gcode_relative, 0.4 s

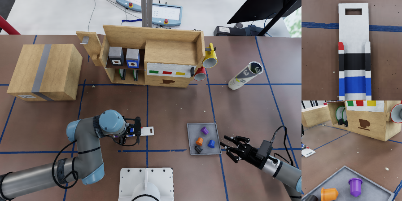R 242 -397 75, 56 65 -51, 70 -70 -13, 42. L 301 119 17, -1 0 -100, -100 -4 1, 47. Camera 196 -10 811, 34 -2 -94, -2 -100 2

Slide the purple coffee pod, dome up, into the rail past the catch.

T1 G91 G1 X31.4 Y36.6 Z-17.0 A0.0 B0.0 C0.0 S42.6
T2 G91 G1 X0.0 Y0.0 Z0.0 A0.0 B0.0 C0.0 S6.7
